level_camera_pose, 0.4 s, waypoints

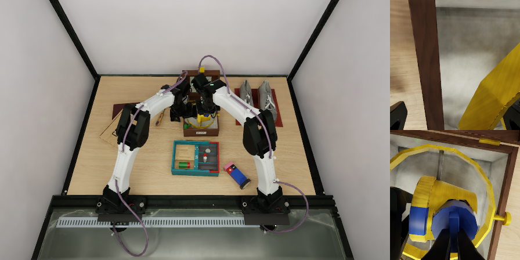R 61 838 596, -2 95 31, 98 -4 17, 7. L -32 918 605, 31 95 8, 95 -31 1, 89. Camera 961, 1 86 50, 100 -1 0
R515710399498595531598496517007 L492730401531595508595469501089

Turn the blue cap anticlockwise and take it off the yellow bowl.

R515709399486595527582496557000 L492729402532594509595468500089
